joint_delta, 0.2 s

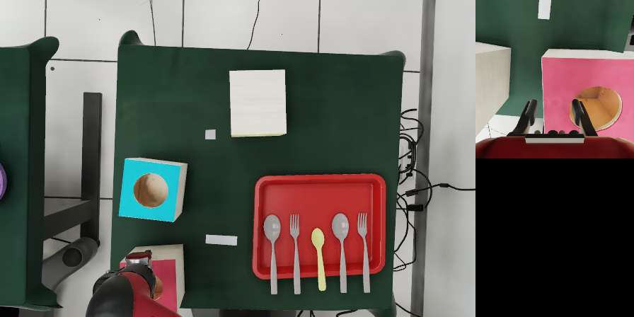R joints 12 -45 3 137 44 -2 157, 408 230 144, 0 0 -100, -100 -5 0, 44. Camera 666 35 1050, -2 -1 -100, -1 -100 1

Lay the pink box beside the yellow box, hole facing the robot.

R490507510502496492503501
